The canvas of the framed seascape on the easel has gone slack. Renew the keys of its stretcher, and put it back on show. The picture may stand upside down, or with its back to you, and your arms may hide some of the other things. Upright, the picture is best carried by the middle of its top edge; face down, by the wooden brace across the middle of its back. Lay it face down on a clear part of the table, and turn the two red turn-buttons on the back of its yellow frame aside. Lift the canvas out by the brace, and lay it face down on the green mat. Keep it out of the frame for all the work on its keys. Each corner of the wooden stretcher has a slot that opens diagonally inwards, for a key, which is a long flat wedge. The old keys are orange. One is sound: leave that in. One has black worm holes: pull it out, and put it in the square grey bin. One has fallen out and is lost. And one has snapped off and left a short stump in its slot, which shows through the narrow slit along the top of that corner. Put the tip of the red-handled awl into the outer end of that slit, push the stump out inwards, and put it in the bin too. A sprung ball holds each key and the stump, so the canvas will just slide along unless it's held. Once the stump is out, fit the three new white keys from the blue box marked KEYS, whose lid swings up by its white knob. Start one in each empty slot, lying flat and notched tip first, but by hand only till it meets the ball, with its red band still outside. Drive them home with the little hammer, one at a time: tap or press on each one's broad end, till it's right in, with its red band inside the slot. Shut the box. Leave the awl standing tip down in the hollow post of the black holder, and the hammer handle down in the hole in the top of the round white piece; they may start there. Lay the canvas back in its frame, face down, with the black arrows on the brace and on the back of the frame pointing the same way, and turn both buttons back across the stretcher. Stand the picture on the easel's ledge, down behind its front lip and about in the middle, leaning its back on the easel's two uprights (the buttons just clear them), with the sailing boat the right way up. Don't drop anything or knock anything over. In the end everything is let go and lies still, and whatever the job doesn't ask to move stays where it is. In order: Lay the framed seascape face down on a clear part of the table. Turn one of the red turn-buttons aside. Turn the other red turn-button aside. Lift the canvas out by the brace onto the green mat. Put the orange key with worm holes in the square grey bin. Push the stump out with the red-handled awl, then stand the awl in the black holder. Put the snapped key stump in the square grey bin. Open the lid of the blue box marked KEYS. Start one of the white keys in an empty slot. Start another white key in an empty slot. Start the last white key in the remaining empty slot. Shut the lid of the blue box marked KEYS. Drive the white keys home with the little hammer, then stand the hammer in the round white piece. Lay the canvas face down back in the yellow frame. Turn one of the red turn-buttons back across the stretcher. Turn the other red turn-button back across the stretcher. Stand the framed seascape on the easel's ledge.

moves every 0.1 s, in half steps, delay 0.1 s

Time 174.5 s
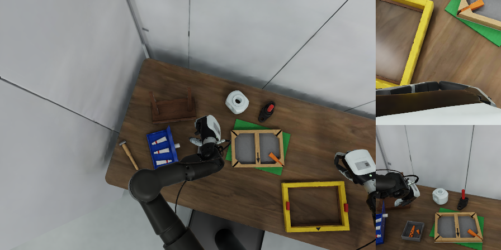C582 R645776252468594489468500595000e676754167 L504772280444580478554556563026e466706235

L481502507513478468500
L483506506513478468500
L486510504513478468500
L486510504514478470500
L489512502514478470500
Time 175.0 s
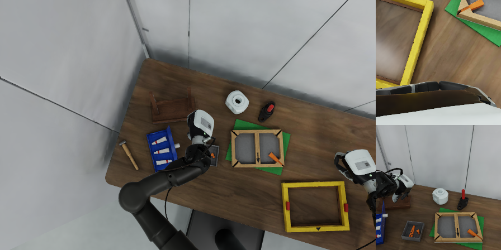C582 R645776252468594489468500595000e676754167 L502768286471595486555529579026e457723225

L490514504514478470500
L492514505515478471500
L492514505514476474500
L494512506514474474500
L495512508513474473500
